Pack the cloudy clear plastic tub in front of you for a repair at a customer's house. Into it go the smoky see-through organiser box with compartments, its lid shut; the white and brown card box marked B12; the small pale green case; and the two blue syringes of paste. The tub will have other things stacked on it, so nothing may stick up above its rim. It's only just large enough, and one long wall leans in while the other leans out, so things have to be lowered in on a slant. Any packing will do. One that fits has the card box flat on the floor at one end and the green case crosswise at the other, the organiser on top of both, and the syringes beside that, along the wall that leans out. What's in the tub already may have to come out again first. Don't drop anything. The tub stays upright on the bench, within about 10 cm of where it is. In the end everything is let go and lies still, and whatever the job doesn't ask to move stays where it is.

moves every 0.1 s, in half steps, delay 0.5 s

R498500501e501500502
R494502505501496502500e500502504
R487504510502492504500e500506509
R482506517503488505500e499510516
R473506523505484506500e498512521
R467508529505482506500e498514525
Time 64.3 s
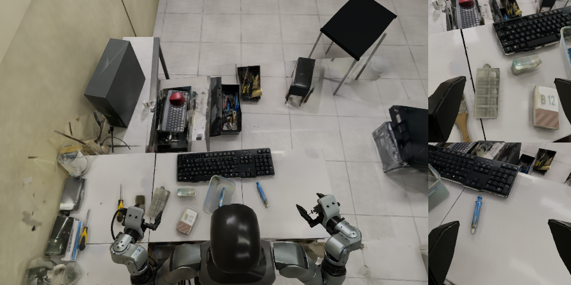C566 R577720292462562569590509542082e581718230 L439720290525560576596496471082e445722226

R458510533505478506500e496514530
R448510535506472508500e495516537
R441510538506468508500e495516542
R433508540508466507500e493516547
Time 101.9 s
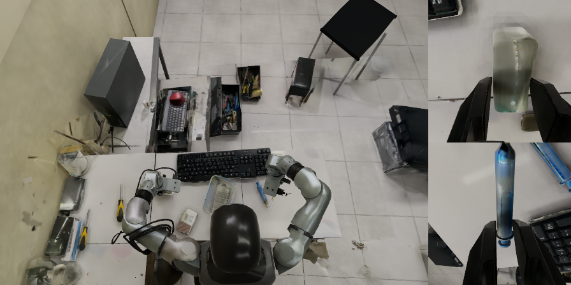C566 R560748315530595491417531546013e568678290 L445766313497600501491500400033e437693272

L502462504
L502474504
L502486504
L500492504
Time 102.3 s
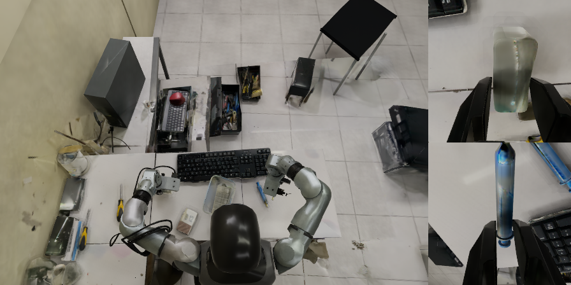C566 R560748315530595491417531546013e568678290 L445760312497600500492500400033e436690270

L500492504
L498492505
L501492506
L500494504
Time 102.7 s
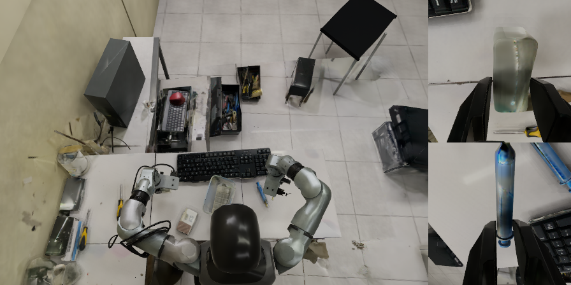C566 R560748315530595491417531546013e568678290 L445755312497600500492500400033e435688269

L499496503
hold
hold
hold
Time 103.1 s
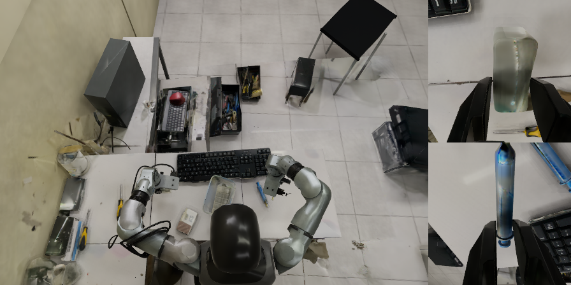C566 R560748315530595491417531546013e568678290 L445755312497600500492500400033e435688269

L513498509501500497490e503500505
L551494529508502490490e509500520
L603486556515502480490e521498536
L654476565518504472490e533492553
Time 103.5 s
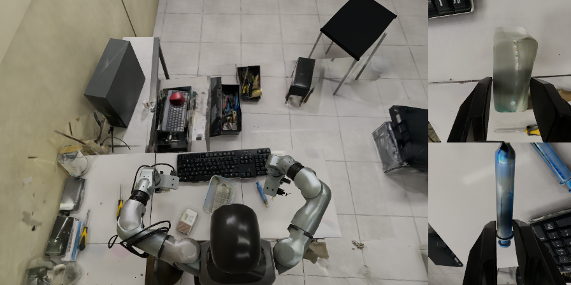C566 R560748315530595491417531546013e568678290 L445754313497600501492501400033e436688269

L683466558515506471490e547486564
L692458534511506475490e559474565
L685458505506508484490e571464562
L663464475501508497490e579456552
L626474453498510510490e583452541
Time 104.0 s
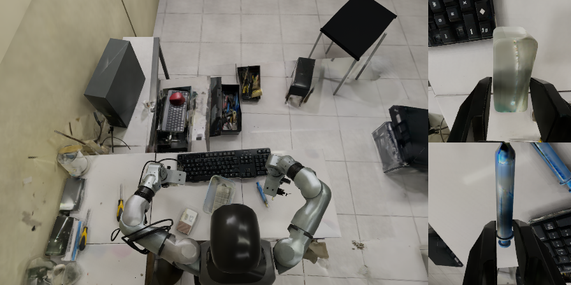C566 R560748315530595491417531546013e568678290 L457751320504600508489509401033e438687273

L585484441498508521490e579452527
L546492443502506528490e570458514
L519498451502504528490e556466507
L501500469501502522490e537478503
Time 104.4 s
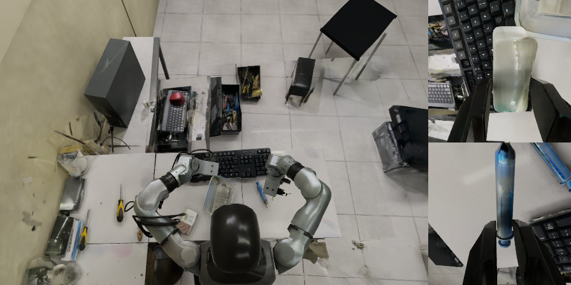C566 R560748315530595491417531546013e568678290 L492742326519597516483520404033e450682285

L493502485500498513490e516490501
L494504496
L496502500
hold
